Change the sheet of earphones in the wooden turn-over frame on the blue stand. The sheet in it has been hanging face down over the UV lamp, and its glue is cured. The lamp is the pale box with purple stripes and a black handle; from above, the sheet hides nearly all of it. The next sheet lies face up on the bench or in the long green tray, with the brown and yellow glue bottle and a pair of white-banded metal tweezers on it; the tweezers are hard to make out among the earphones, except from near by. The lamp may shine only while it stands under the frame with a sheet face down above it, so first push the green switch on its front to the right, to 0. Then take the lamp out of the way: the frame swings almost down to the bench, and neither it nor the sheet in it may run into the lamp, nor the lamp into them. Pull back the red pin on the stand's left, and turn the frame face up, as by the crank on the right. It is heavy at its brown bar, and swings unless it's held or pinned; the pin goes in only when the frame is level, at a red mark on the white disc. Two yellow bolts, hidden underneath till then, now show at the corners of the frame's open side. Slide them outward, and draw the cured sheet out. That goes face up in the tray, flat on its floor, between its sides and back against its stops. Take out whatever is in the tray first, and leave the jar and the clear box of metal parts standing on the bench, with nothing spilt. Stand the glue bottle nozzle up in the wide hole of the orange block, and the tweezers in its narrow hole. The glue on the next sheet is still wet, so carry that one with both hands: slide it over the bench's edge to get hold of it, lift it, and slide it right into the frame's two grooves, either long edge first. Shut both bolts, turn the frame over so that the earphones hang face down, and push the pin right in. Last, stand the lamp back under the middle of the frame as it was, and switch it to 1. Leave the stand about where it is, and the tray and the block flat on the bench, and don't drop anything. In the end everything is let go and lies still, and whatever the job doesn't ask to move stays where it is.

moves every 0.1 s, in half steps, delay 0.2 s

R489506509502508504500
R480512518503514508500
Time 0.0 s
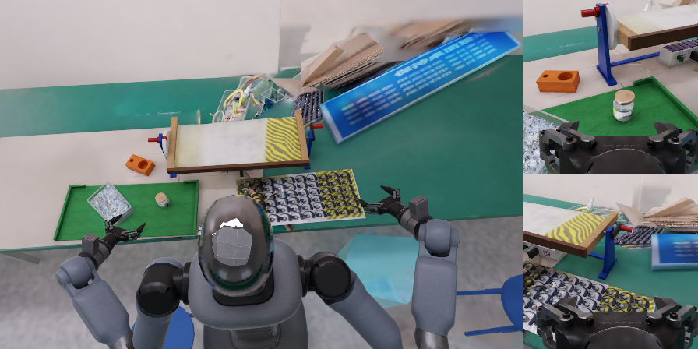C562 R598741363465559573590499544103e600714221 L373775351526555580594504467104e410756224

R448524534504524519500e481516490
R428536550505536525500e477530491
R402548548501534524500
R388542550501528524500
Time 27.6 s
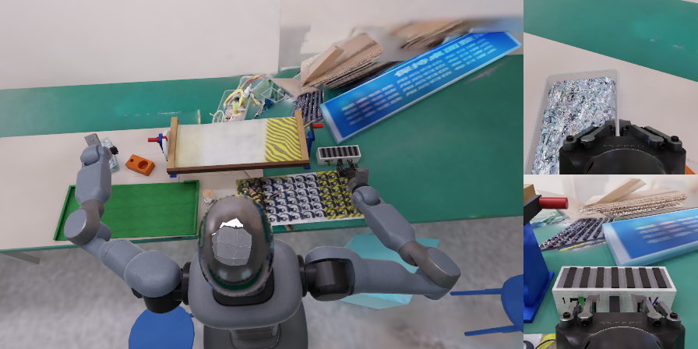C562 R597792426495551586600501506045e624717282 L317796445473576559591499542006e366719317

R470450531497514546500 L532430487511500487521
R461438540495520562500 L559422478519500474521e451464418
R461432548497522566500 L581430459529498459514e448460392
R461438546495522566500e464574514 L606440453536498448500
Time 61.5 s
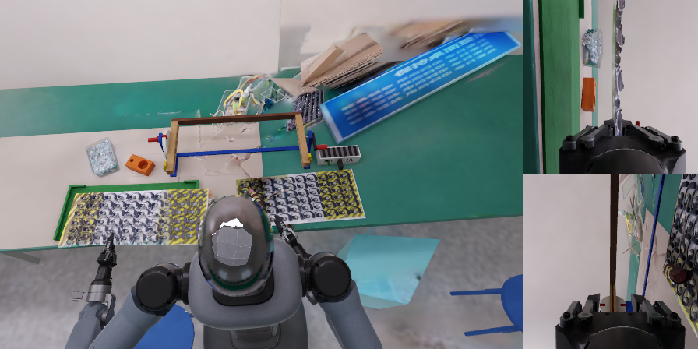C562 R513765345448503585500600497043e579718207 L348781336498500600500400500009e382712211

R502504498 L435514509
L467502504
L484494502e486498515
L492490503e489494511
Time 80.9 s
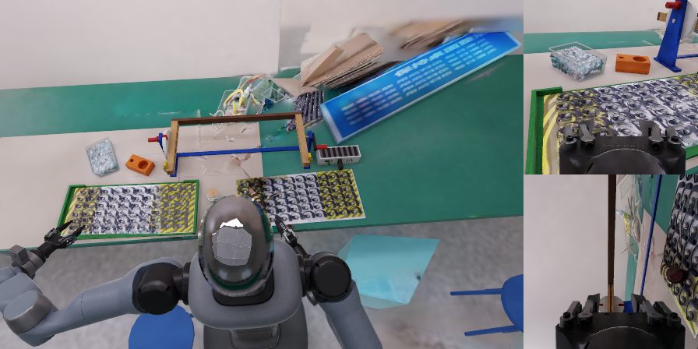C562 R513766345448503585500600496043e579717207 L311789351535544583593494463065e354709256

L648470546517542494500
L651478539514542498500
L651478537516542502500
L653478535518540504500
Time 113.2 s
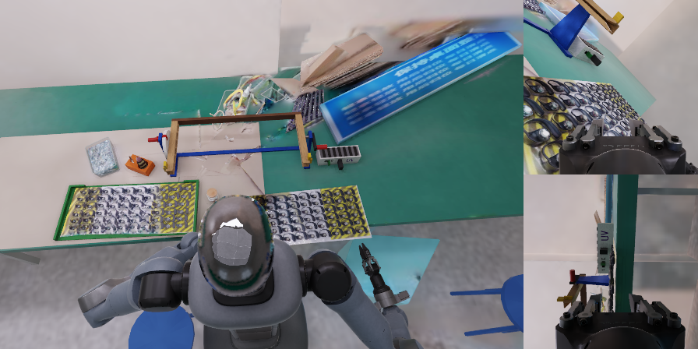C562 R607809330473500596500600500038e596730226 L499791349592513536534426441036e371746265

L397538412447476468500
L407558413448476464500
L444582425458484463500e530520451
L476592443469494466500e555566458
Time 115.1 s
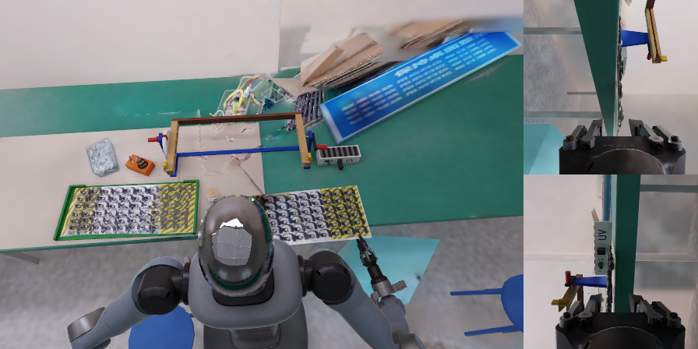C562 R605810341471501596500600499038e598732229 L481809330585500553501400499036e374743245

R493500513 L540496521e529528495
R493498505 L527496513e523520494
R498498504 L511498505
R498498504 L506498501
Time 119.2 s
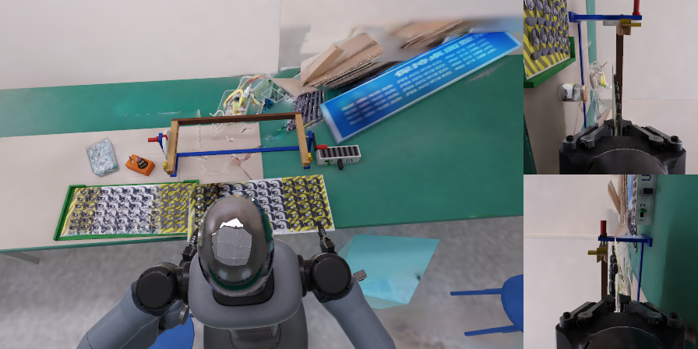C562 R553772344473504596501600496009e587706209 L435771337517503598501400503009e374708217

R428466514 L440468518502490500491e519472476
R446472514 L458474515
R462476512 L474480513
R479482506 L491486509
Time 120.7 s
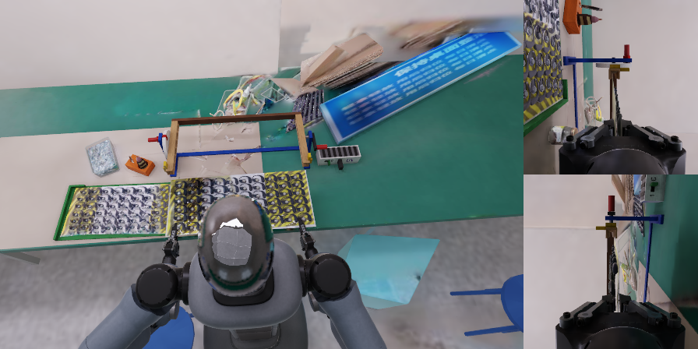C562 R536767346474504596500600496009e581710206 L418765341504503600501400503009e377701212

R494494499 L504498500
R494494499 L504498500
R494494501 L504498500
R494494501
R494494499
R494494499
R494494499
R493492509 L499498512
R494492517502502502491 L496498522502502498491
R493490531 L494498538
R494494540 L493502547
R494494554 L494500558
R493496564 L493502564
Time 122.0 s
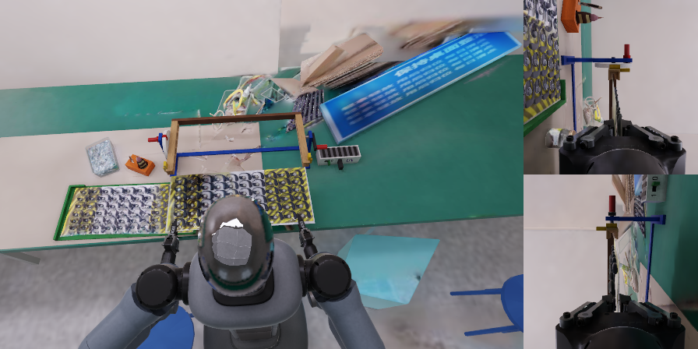C562 R535766350475503597500600496009e580715207 L417765346504502600500400502009e376705214

R493496578 L491500578502496502491e506572523
R492498590 L490502589502492502491e511588527
R491500602 L487502599502490500491
R492502608e488606575 L486504607500488500491
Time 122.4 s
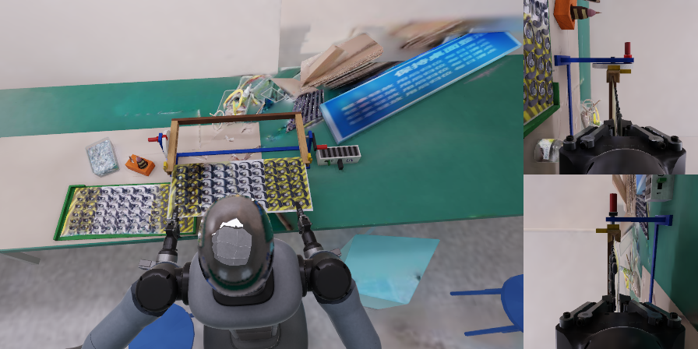C562 R534766365475503597500600496009e581729214 L416766361503502600501400502009e375717220

R492500610e483602583 L488504609500488500491
R492502610 L488504609500488500491e539610563
R492504612 L486506611500488500491e549608566
R494504612 L486506611500488498491
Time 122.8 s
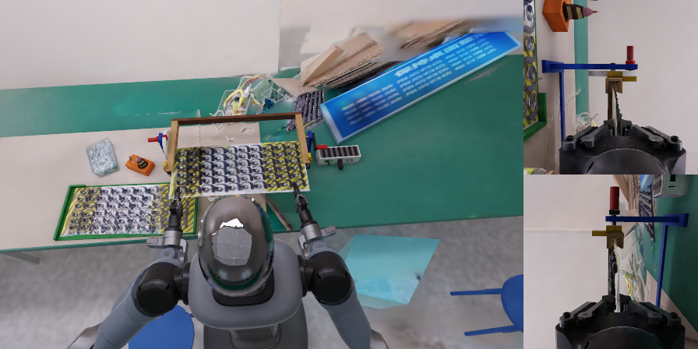C562 R533767384475503597500600497009e579747227 L415766380497502600501400502009e376735230

R492504606 L487506603500490500491
R493504598 L485506597500490500491e548572576
R495504578 L487508579500492500491e552560558
R495504564e480528558 L489508563
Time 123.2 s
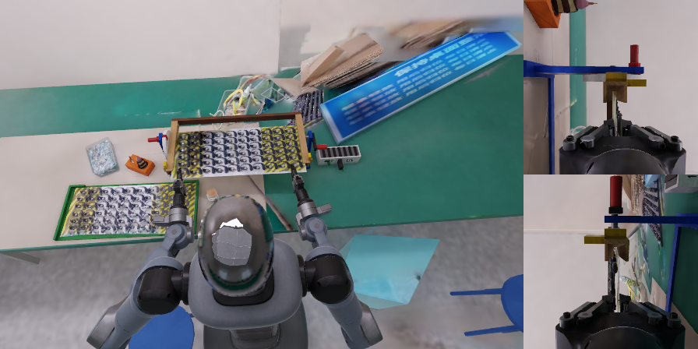C562 R532768409475503597500600497009e577763249 L413766405489502599501400502009e385755247

R495504544e481520540 L489508543
R499502530 L493506529
R500504514 L494508513e519514508
R501502508 L495506506e518510502
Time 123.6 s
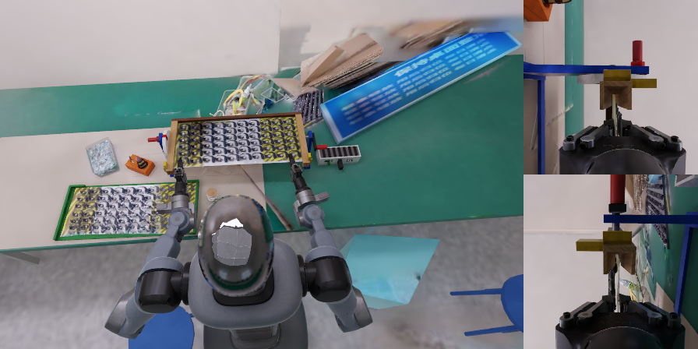C562 R531768420474502597499600497009e574768260 L412766416487501599501400501009e391763257

L496506502
L496506502
L496506502
L496506502
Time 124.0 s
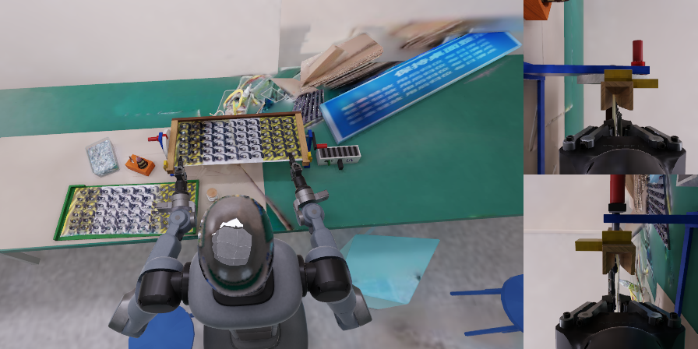C562 R531768421474502597500600497009e574769262 L412767418487501599501400501009e393764258

L496506502
L496506502
L496506502
L496506502
L496506500
L496506500
L496506500
R502502502498500500525 L496506500498498500525
R502502502498500500525 L496506500498498500525
R502500500500502500520 L498502500500498500520
R502502498500502500506 L498502500500500500506
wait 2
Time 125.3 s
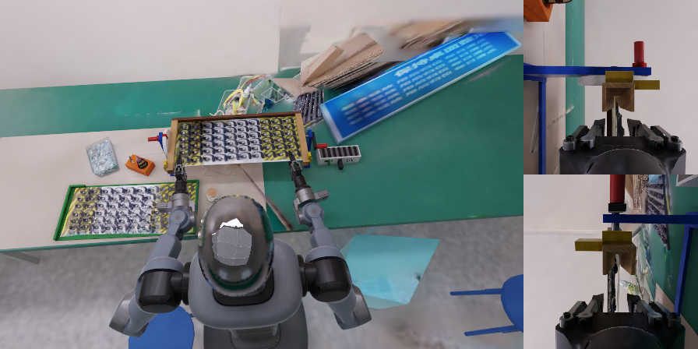C562 R531768422474503597500600497032e574769262 L411767418486502599501400502032e393765258

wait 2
R503500488 L500500486
R503498476 L501500474
R504498448 L506496444
R506496426 L507492420e513480421
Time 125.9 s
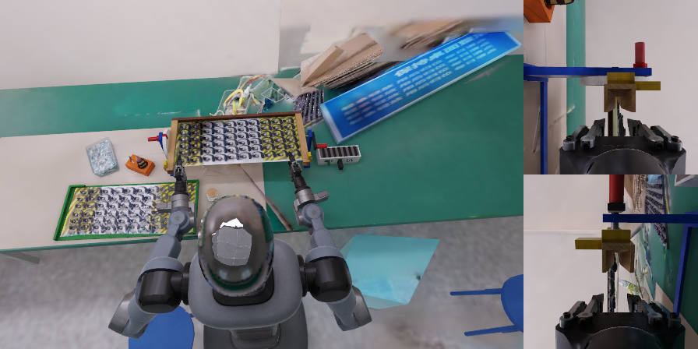C562 R530768420475503597500600497033e574768259 L411768416486502599501400502032e393764255

R525492416496502500467 L493490415496500498500e508468408
R544484414496506500467 L479482417494500497500
R575474438492514497479 L436460445490506499467
R599470461488520497500 L399450469484512498467
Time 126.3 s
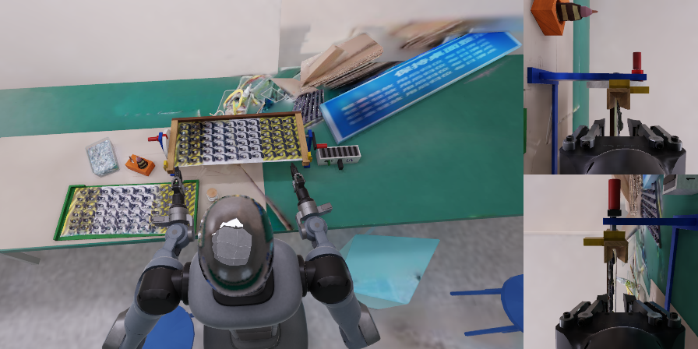C562 R534767405476504597500600496012e576762246 L410767401486504599500400504032e392758242

R602460509490520497500e501496494 L416450511492508501478
R592466544490518497500e500522536 L459476540496506502500e478502532
R553472566496512500500 L485496545e496522540
R514486570 L490500539
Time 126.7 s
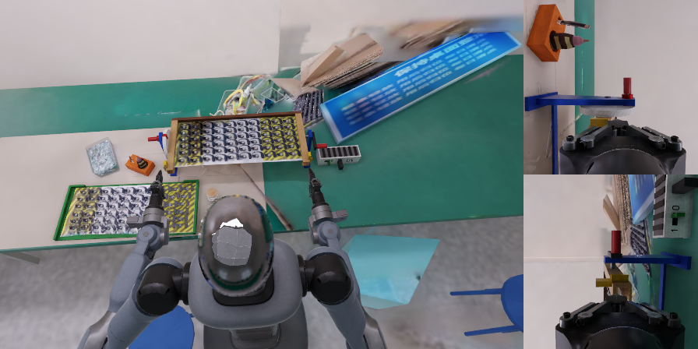C562 R553763401490513599500599487000e578757239 L395759398493512599499401512000e382746235

R498504554 L502506520
R500508538 L499504506
R500508518
R503504506
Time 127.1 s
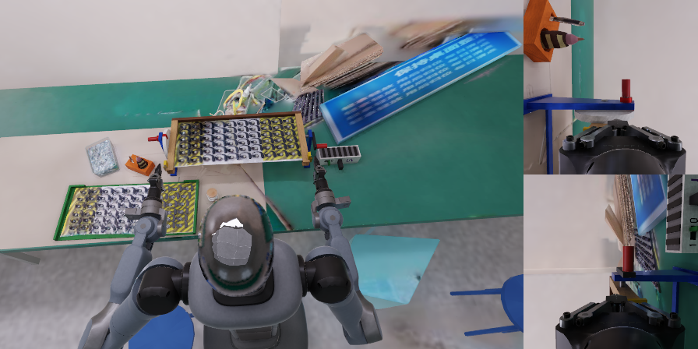C562 R557759413493514599500599486000e578763251 L393759404493512599500401512000e381749241

R502504502
R502504502
R502504500
R504504500
R504504500
R502504500
R502504500
R504504500
R504504500
R502504500
R502504500
R494504501 L508500501
R486504500 L514500502
R474502499 L524498501
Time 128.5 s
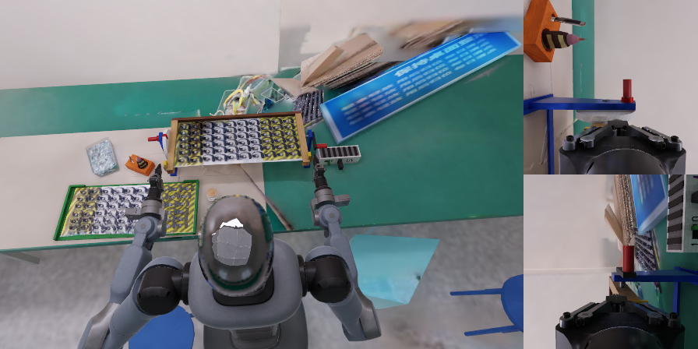C562 R557760415493514599500599486000e578764253 L393759404493513599500401513000e381749241

R466498498 L530496501
R468498500 L530498501
R472498501 L524496501
R484498500 L514496500
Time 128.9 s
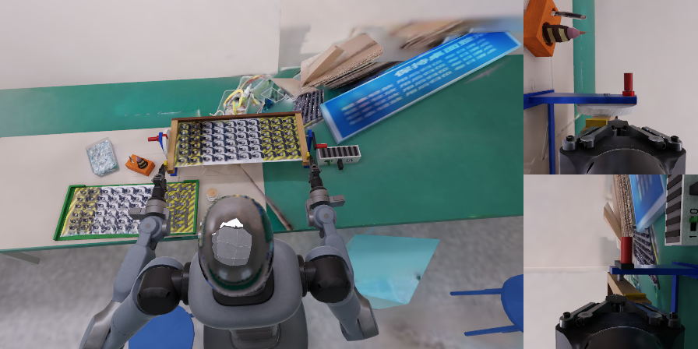C562 R552761414493514599500599486000e577765253 L397760405493513599500401513000e382750243

R492498499 L508498499
L504498498
L504498500
L504496500
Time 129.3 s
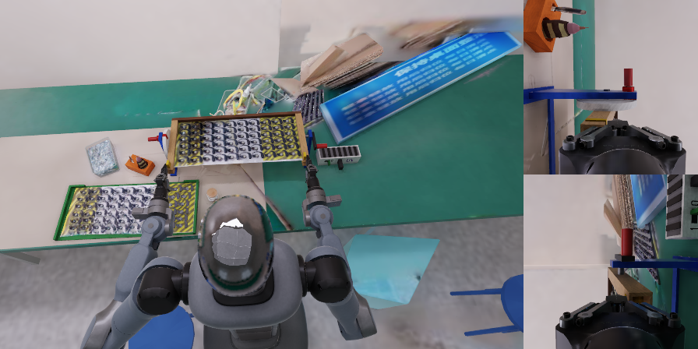C562 R549760414493514599500599486000e576766254 L399759405493513599500401513000e382751243

L504498498
L504498498
L504498500
L504498500
L504498498
L502498498
L502496500
L502498500
L508498499
L512498499
L516498500
L516498500
L512498499
L508498499
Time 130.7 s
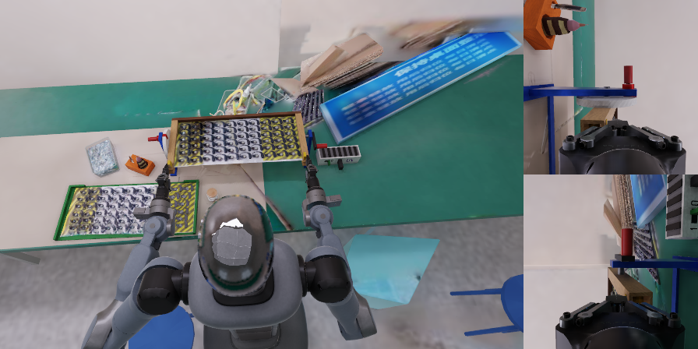C562 R549760414493514599500599486000e576766254 L401759405493513599500401513000e383751243

L504496500
L504496500
L504498500
L504498500
L504496500
L504498500
L504498500
L504496500
L504498500
L504498500
L504498500
R522494502 L482492498
R542488503 L460486498
R572504524486490500540 L431484506506518503540
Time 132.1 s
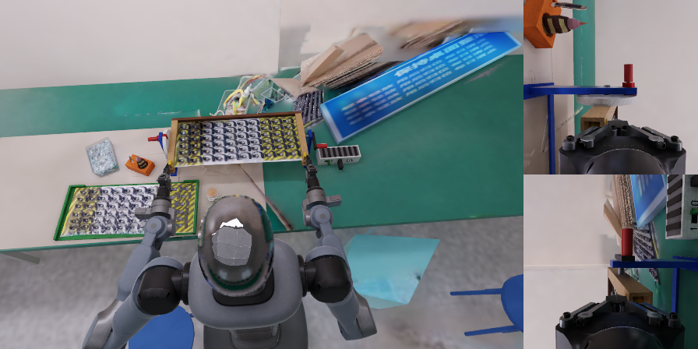C562 R549760414493514599500599486000e577765255 L401759405493513599500401513000e382751243

R589526546470476503540 L420488517511536505540
R613528551472472501537 L403500558514530504538
R616536541477472504518 L411508595512526499518
R584534523486488502507 L429504597510516497506
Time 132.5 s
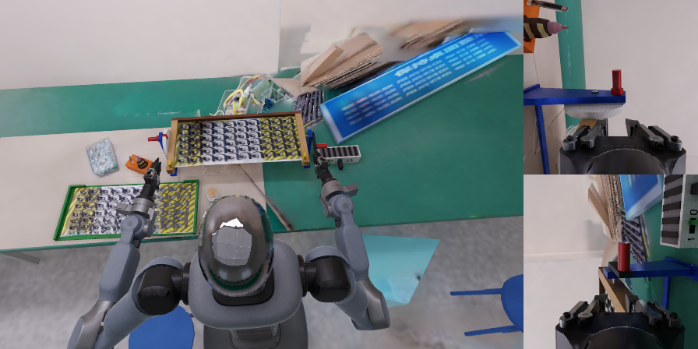C562 R559761419476526594500596473033e588761261 L391755408512506599502400506033e376745245

R549518511494504499500 L438506584506506497500e498524592
R510510499 L471508545e504518551
R512506501 L480502514
R512504501 L496502500
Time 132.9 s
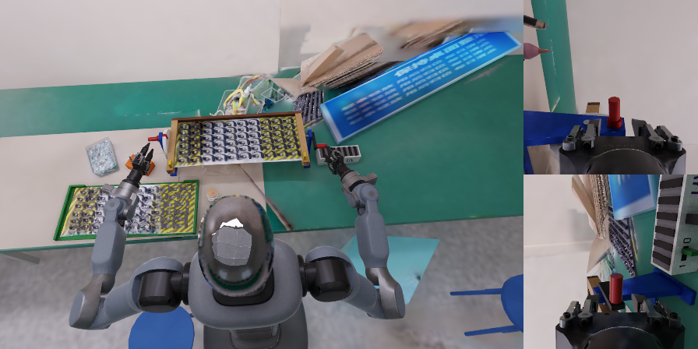C562 R570765423467533588502594466045e598756268 L381756425525499597501400499044e371747262

R512504501
R512504501
R512504501
R512504501
R510504501
R506502501
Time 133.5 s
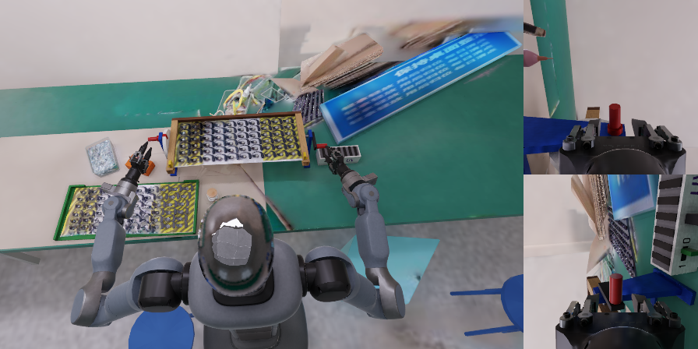C562 R570765423467533588502594466046e598756268 L379756426524499597501400499044e371747264

hold
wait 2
R499504508 L501500510
R496506518 L504500519
R490512533 L510500535
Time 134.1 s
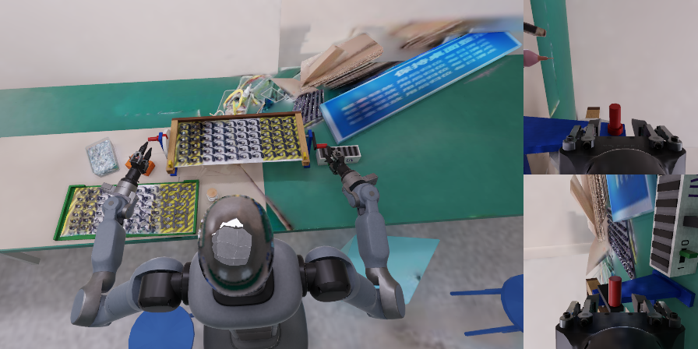C562 R571766424468533589501594465046e597756269 L379756426524499597500400499044e371747265

R485516545 L513504548
R488514537 L510502541
R491510527 L503502530
R496504514502500500460 L500502516500500500460
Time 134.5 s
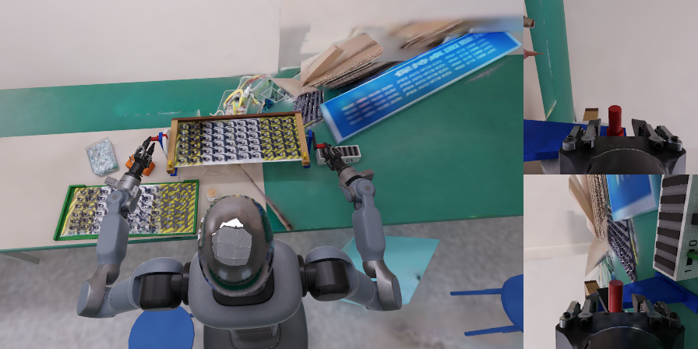C562 R569768430468534589502594465046e597757274 L381756433524499597500400499044e372749270

R498500504502500500460 L500502504500500500460
R500502500500500500466 L500504500500500500466
R500498502500500500479 L502502500500500500482
R500498502500500500479 L502502500500500500482
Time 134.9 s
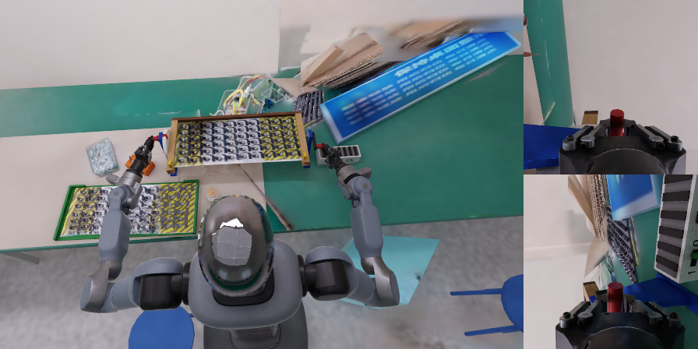C562 R568769433468533589501594465022e596758277 L382756436524499597500400499019e373751274

R500498502500500500479 L502502500500500500482
hold
hold
hold
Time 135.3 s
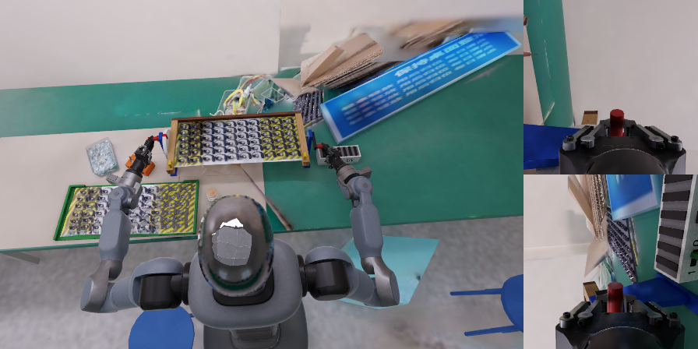C562 R568769433468534589501594465022e596758277 L382756436524498597500400498019e373751274

hold
L492500499
L480500498
L472500499
L464500498
L468500500
L476500501
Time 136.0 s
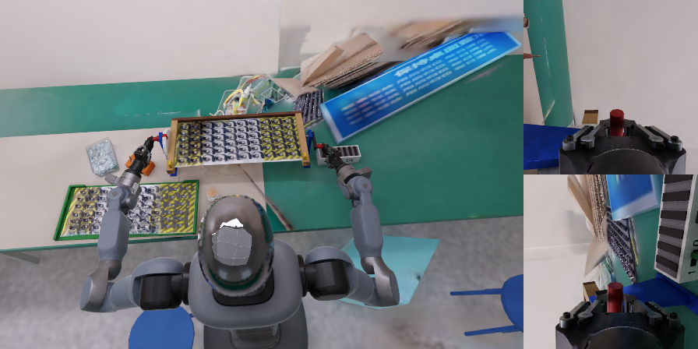C562 R568769433468534589501594465022e596758277 L381756436526498597500400498019e373750274

L480500502
L482500500e492490499
L482500500e492490499
L494498501
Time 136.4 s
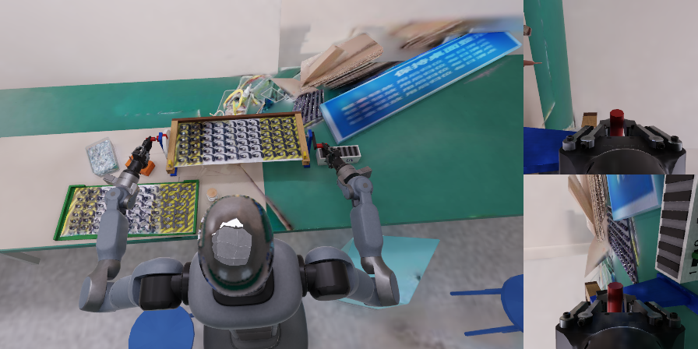C562 R568769433468533589501594465022e596758277 L379756436525498597500400498019e372750274

L500498500
hold
R500492500
R500482500
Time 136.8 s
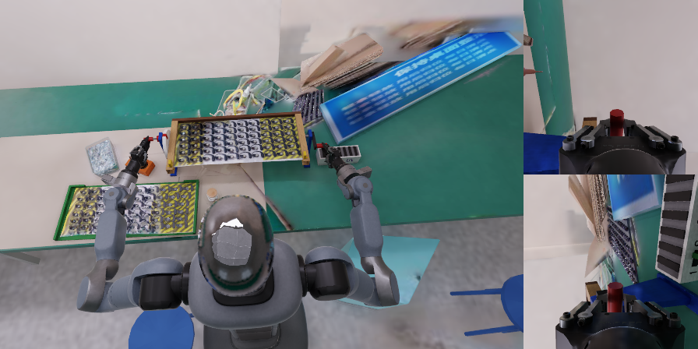C562 R568769433468533589501594465022e596758278 L377756436524499597500400498019e372749274

R499464510
R498454516
R497452530
R498456540
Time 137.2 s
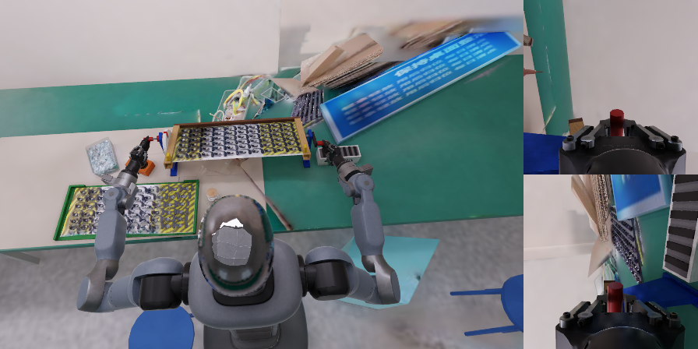C562 R568765434468534589501594465022e597757279 L377756436524499597500400499019e372749274

R497466550
R496476556
R495490560
R497502562
